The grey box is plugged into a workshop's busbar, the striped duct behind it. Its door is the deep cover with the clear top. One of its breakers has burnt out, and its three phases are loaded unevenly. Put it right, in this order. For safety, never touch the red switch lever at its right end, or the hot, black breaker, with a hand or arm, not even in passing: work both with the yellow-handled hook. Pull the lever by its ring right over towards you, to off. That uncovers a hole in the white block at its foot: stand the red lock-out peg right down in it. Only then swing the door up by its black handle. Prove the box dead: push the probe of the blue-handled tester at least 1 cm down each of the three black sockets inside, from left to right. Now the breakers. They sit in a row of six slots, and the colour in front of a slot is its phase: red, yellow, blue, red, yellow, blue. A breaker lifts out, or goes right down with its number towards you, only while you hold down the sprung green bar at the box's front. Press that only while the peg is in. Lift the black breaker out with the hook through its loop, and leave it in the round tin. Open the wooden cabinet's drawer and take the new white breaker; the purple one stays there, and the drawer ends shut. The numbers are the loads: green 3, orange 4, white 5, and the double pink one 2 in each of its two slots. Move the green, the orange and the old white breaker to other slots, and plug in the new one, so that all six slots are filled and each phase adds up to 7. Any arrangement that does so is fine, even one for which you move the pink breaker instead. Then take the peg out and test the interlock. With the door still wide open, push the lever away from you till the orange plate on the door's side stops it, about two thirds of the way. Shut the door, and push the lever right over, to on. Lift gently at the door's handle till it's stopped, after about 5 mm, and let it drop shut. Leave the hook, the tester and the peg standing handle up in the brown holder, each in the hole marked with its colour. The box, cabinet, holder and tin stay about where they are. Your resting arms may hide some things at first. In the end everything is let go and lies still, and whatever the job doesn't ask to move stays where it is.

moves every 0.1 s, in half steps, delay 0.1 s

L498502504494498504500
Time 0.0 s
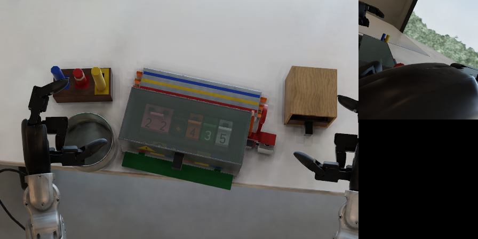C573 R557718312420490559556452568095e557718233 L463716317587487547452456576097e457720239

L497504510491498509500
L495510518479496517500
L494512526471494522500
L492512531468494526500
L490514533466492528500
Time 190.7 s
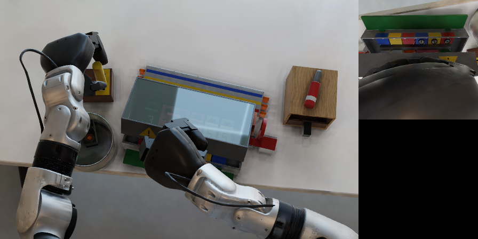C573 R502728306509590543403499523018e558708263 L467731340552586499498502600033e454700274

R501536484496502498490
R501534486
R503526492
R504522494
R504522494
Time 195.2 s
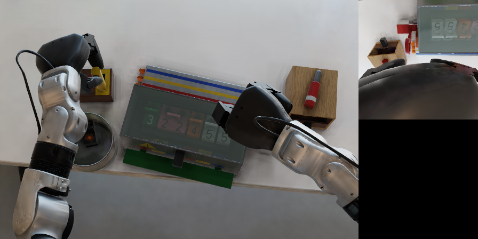C573 R534717317511595530403503526035e577689260 L466730339551586499496503600014e453700273

R573510539493506508500 L502468502
R575514539493506508500 L502466504
R570520536492508507500 L502466504
R564524528494508504500 L502466504
R551522521494506504500 L502470502
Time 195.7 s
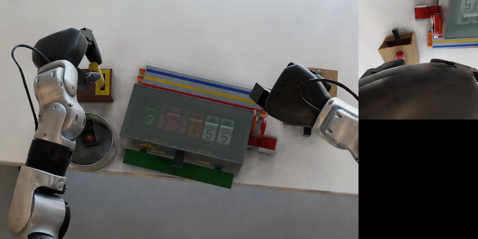C573 R549722324508597524404501529036e577686262 L465725339551586499496503600014e452698274

R543516517496506502500 L502474502
R535510516498506502500 L502478502
R525504512 L502482502
R521500511 L502482502
R517500509500502504500 L502480504
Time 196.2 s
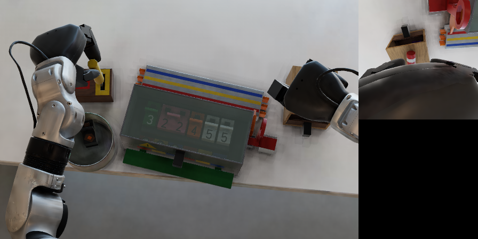C573 R556726327508598521405501531036e576686264 L466722339552586499496503600014e451697274

R517500511 L502480504
R517500511 L502482502
R519500509500504502500 L500482502
R517500509 L500482502
R512496507 L500486504
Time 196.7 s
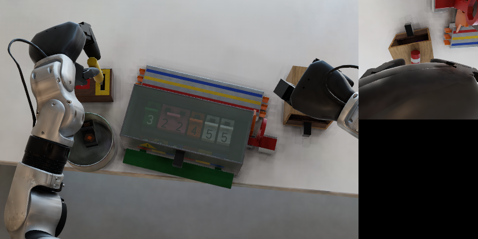C573 R559729328508598520405501531036e574685266 L466720339552586499496503600014e451697274

R508494507 L502488504
R504490506 L502490504
R504488506 L502492502
R502488506 L500492502
R504488506 L502494502
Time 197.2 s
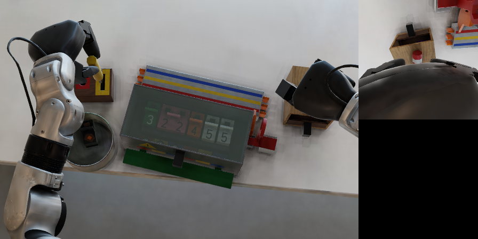C573 R560729328508598519405501531036e574685266 L466719339551586499496503600014e451696274

R502490506 L502494502
R500492504
R500496502
hold
hold
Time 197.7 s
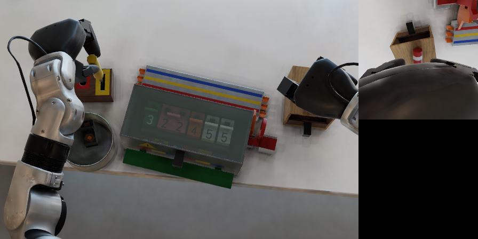C573 R560728328507598520405500532036e574685266 L466718339551586500497502600014e451696275

R502506504500502502500 L504496498502504504490
R502514504 L506494496504510506490
R504530506 L516490493509520513490
R504544506 L521488489511528519490
R506546504 L527488484514532523490
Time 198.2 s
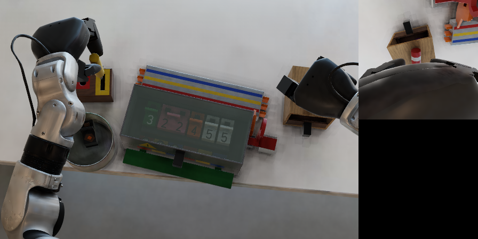C573 R560731330505598520406498533036e573686267 L468716339547588500504498600014e450696274

R510538501 L529488482514534523490
R508530499 L531490480514534523490
R506524500 L531490478516534523490
R504518498 L533494478516534523490
R504514498 L535494478516534525490
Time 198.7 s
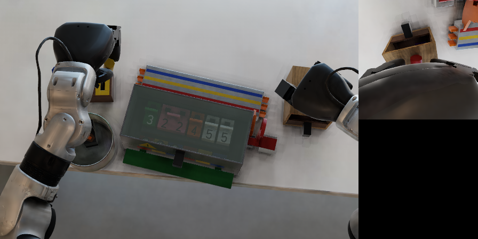C573 R561737330505598520406498534036e569688270 L474712335530595501530490595014e447695272

R502510498498498496462 L535494478514534525490
R502510496498498496462 L535496476514532523490
R500508496498498496475 L536498474514532523490
R498506496498498496487 L536496474514532523490
R502504496498498496487 L536500472514532525490
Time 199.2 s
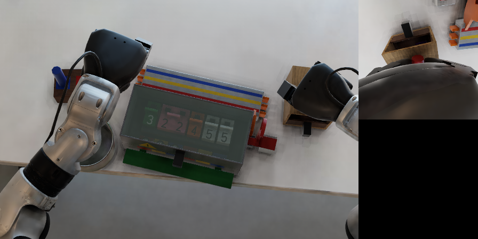C573 R561738331505598521406498534016e568689270 L482710330513599506556488582014e445695271

R500498496498498498487 L538500471514534525490
R502478496 L540498471514534525490
R500458498 L540500471514532523490
R494454500 L540502471514532523490
R490460501 L542504469514532523490
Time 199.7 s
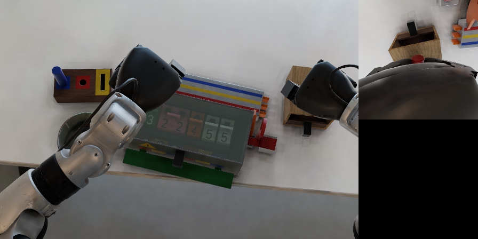C573 R562734330508598519406501534016e570687269 L491710323496599516577493563014e445694272

R492474503 L544504467512532525490
R494484504 L546506467512532525490
R494492504 L546508467512534525490
R496494502 L546510465512534523490
R496494502 L546512465510532523490
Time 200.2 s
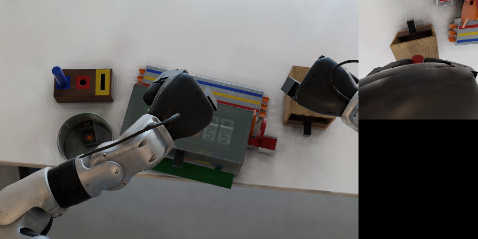C573 R562731330508598519406501533016e572685268 L501711316483594529591504540014e448693274

R496494502 L548512465510532523490
L548512465510532525490
L548514463510532525490
L548516463510532525490
L548518463510532525490
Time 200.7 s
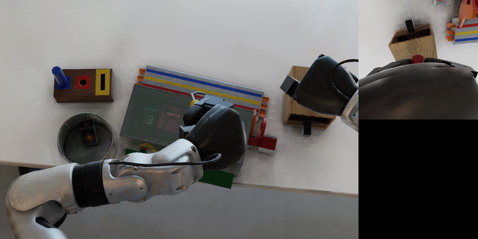C573 R561730330506598519406500533016e572685268 L512712308476587543597519516014e454692278

L548520463510532523490
L544520467507528522490
L529516478503518516490
L523514484503514514490
L521512485503514512490
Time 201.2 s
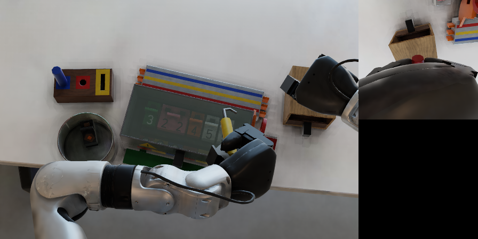C573 R561730330506598519406500533016e572685268 L522715300474579555594534496014e462691282

L521510487503512510490
L519510489501510508490
L515508491501508508490
L510506495498504504490
L510506495498504504490e512510497
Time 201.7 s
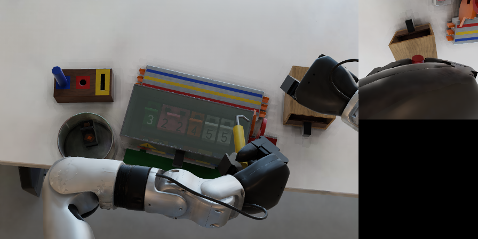C573 R561730330506598519406500533016e572685268 L526716297474576560590541488014e467691283

L512506493498504504490
L514506493500504504490
L510504497500502502490
L506504500
L504502500
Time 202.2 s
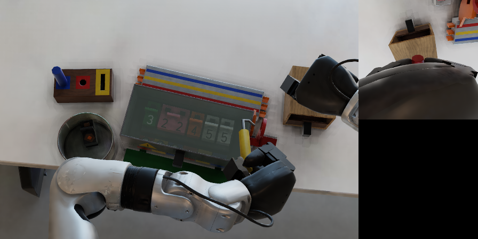C573 R561730330506598519406500533016e572685268 L528717296474574562588544485014e469691283

hold
hold
hold
hold
hold
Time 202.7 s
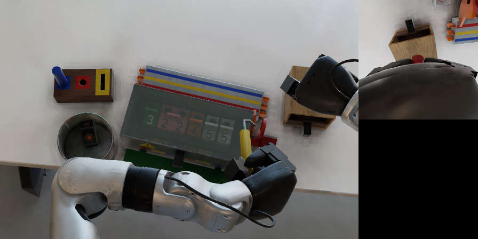C573 R561730330506598519406500533016e572685268 L528717296473574562588545485014e469691283

hold
hold
hold
L504502498496500500490
L508502497494500498490
L516502495494500498490
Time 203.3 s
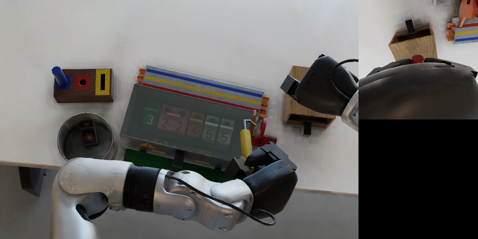C573 R561730330506598519406500533016e572685268 L528718296473575561588544484014e470692283

L522502495494500498490
L526504492
L524504494
L516504503502500500490
L511506511506500500490
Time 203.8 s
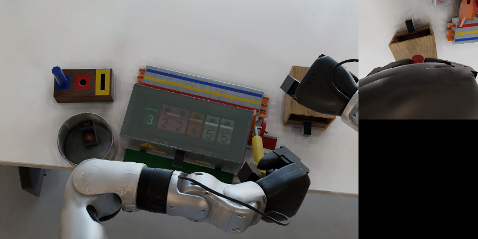C573 R561730330506598519406500533016e572685268 L533718294475578557589542482014e474693283

L508508524508502499490
L506508530510504499490
L506506528508504499490
L505504520508504499490
L503504518506504500490
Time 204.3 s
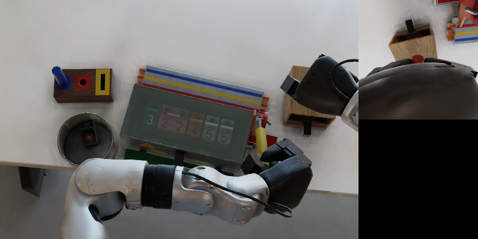C573 R561730330506598519406500533016e572685268 L535720298476576560589542483014e475692283

L503504516508504499490
L503506516506504500490
L503504514506504500490
L503504512506504500490
L503502510506504500490
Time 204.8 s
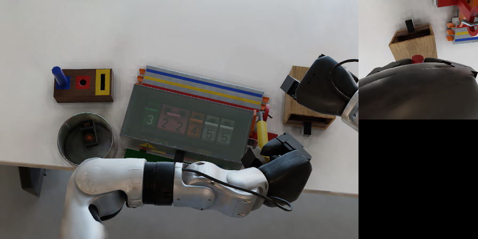C573 R561730330506598519406500533016e572685268 L535722301477575562589542482014e475692283

L503502508
L503500508
L500500506
L500500506
L498500506
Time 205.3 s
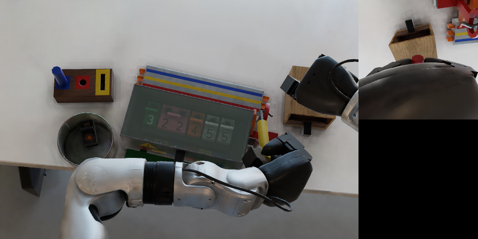C573 R561730330506598519406500533016e572685268 L536722301478574563589542481014e475692283

L498500506
L500500504
L498500504
L498500504
L498500504
L498500506
L498500506
L498498504
L498496502
L498492498
L496488496
L496484494
L494484496
L488484503
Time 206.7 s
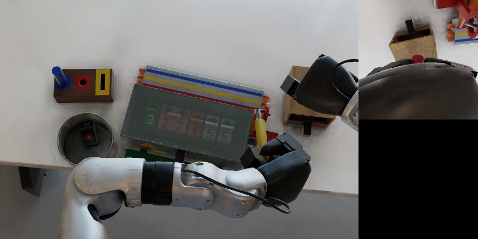C573 R561730330506598519406500533016e572685268 L535721301477573564589543482014e474692283

L478486507
L474484508
L468482508498500496490
L464482508
L457484515495492490490
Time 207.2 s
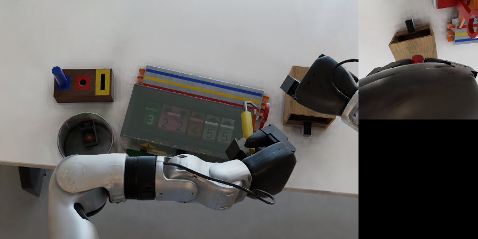C573 R561730330506598519406500533016e572685268 L528719304476573564589543484014e468690283

L453486519493486486490
L448484527491478481490
L444480534488474477490
L463484520491482483490
L465486520491480481490
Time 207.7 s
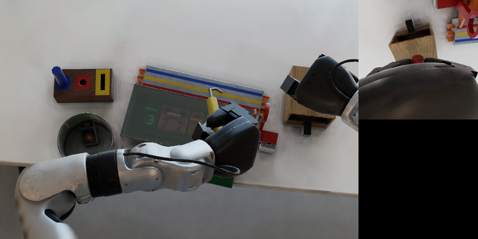C573 R561730330506598519406500533016e572685268 L515717311474579556594534496014e457689281

L460486527490474477490
L448486535488466473490
L452484535488466473490
L452486533486464473490
L454488533486462473490
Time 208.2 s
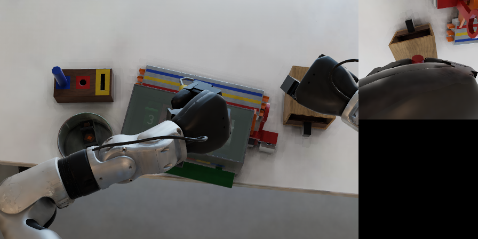C573 R561730330506598519406500533016e572685268 L505715317476587543597519515014e450690277

L458490531486462471490
L458490531486462471490
L458490531486462473490
L460490529488464473490
R492486497500502500490 L462492527488462473490
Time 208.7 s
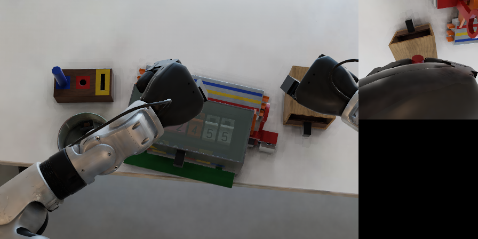C573 R561730330506598519406500533016e572685268 L496714323484595527591503541014e446692274

R486470493498506500490 L460494527486462473490
R463450488496508504490 L465494522488464477490
R445438488496508506490 L469496518489468479490
R441440488496508506490 L475496516491474483490
R431454488498508504490 L477496516491476483490
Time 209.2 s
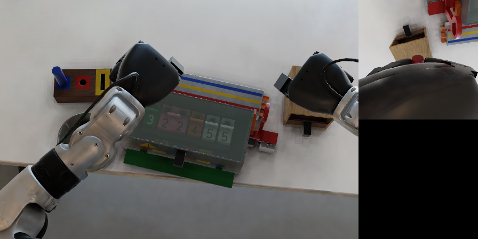C573 R556723327508598516408502539016e575685265 L489714328495599515577494563014e446694272

R425468487498508504490 L477498514491476481490
R423474489500506504490 L477498514491476483490e506514496
R421486491502506504490 L477498514491476483490
R419498491 L477496514493474482490
R421504491 L473494514493474484490
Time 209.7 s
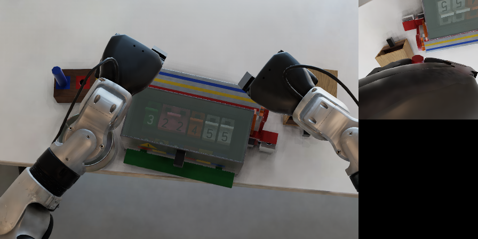C573 R540718325507599513410500543016e574688265 L484715330507600507563490577014e447696272

R425510491504504496490 L477498512491474483490
R425516491504504496490 L477500512491476483490
R427516493504502496490 L479500511491476483490
R428518495506502496490 L479500509491476483490
R426518495506500496490 L479500509491474483490
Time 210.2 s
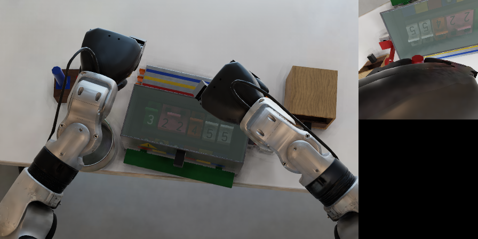C573 R522721322507599513411500545016e565695269 L479716333518598503546489588014e448697272

R428514495508500495490 L479500509491476485490
R430514497508500495490 L475502510489472483490
R432514496508502495490 L473502512489470481490
R450508497508500495490 L481498509493478484490
R462510498508500495490 L479496509491476483490
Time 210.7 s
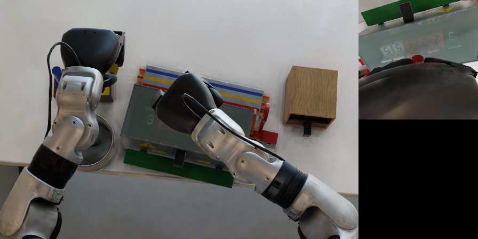C573 R506726320507599514411500545016e554700272 L474717335530595499525493597014e449698272

R464514498508498495490 L479496511491472481490
R470508500506498498490 L483496509493478484490
R484512503506498498490 L481498509493478484490
R490514503506498498490 L479498509491476483490
R488512501506498498490 L485496509493480486490
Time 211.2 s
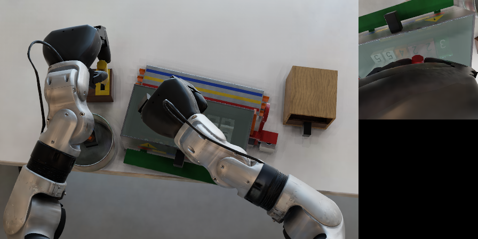C573 R501729320509598515411501546016e549701272 L469718337543590499506498600014e450698273

R490508499 L488500507495484490490
R492504499 L492502507497488492490
R492504497 L492504507497488492490
R492502497 L492500507500492494490
R492500499 L496502506
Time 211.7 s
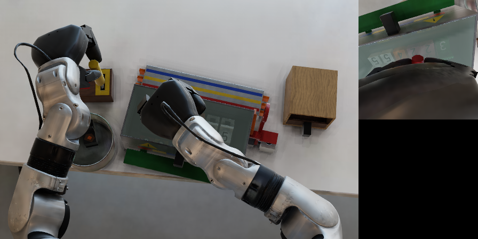C573 R501732320510598516412502547016e548702272 L466721338550586501492504600014e452698274

R492498499 L500504504502498500490
R492498497 L502506504
R490498497504496500490 L502502502
R490498497504494500490
R492498499 L504496502
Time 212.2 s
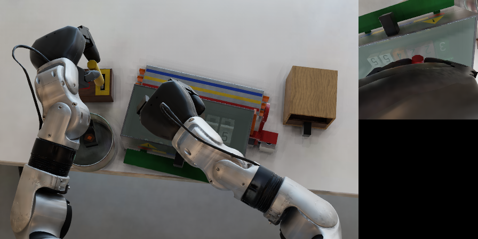C573 R501732320510598516411501546016e548702272 L465722338552586502490504599014e452699274

R496498498 L504496502
L502496500
L502496500
L504496500
hold
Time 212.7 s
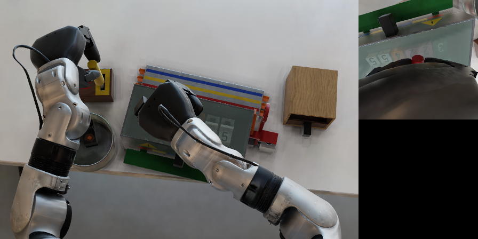C573 R500731320510598518410501544016e548702272 L466722338551586502490504599014e452698274

hold
hold
hold
R500500500500502500525 L500498502
R500500500500502500525 L498498504502500502490
R500500500500502500518 L498496506
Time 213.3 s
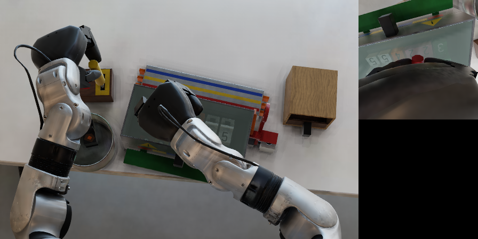C573 R500731320510598518410501545019e548702272 L466722338551586502491503600014e452698274

R500500500500500500513 L498496506502500504490
R500488498500500500510 L500498504
R498478496500500500508
R498458496500500500506
R498444496500500502506
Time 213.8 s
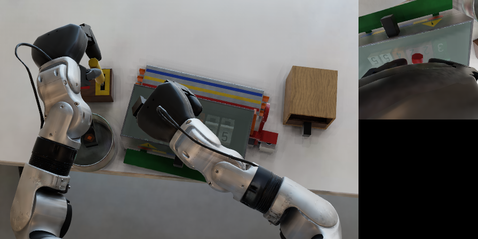C573 R500729319511598518410502544030e548702272 L466721339550587503491502600014e452698274

R499454484504496502506
R498470472506492500506
R501492454512486497508
R504508444518482495507
R503510456514486497507
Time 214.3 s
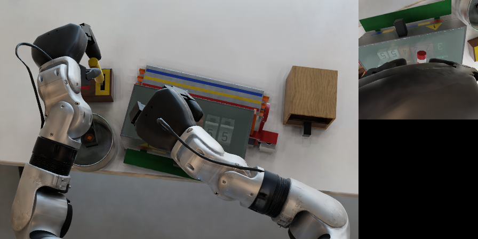C573 R500723313511597523408501539032e552701272 L466721339549587503491502600014e452698274

R500508464514486497507
R500512468514488497506
R502516466512488497506
R500512470512490497505
R502510476510492497505
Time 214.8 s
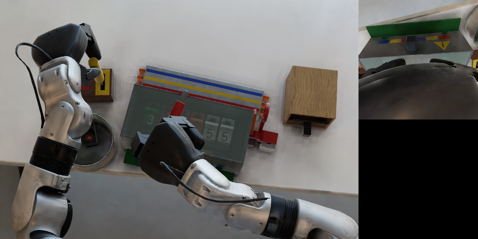C573 R501726305511594533405500530035e556705267 L466721339549587503491502600014e452698274

R501508484506494500505
R501508486504494500505
R501510486504494500505
R503512486506494498505
R501512486506494498505
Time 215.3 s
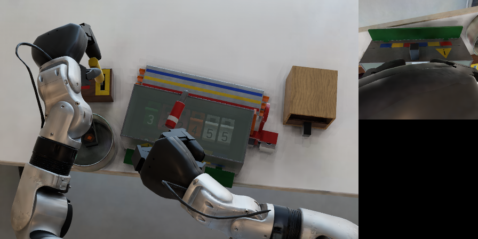C573 R501727302510592539403500525035e558706265 L466721339549587503491502600014e452698274

R501510488504496500505
R501506492502498500505
R502504496
R500502496
hold
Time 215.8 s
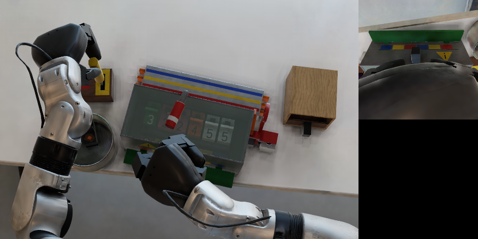C573 R501728300510591541403500522035e559706263 L466721339549587503491502600014e452698274

R502504498
hold
hold
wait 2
R500508502 L500502500
R500516504 L500504498
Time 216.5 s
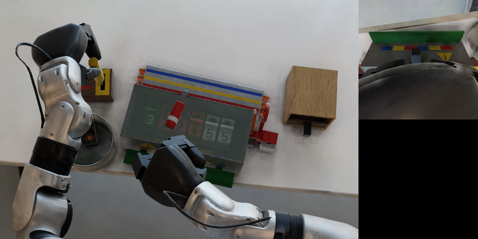C573 R501729300509591541403500522035e559707263 L466721339549587503491502600014e452698274

R503530510 L500506496
R505540514 L502508494
R505538516 L502508496
R503532516 L500508498
R501520510500500500462 L500510498
